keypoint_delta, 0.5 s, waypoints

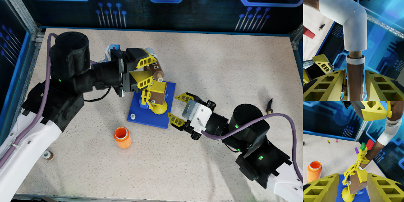R 66 559 245, -83 17 53, 42 -41 81, 39. L 2 460 302, 91 23 34, 3 -87 49, 30. Camera 826, 1 90 43, 100 -1 0

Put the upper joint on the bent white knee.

R500500501502497503498500496 L498491509496555476493502504
